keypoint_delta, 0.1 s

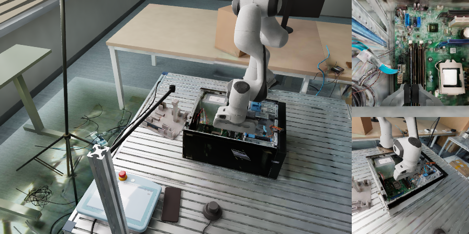R 281 931 960, 0 100 -1, -96 0 29, 3. Camera 988, 0 65 76, 100 0 0

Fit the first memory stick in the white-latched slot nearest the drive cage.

R499503498497501502506501499
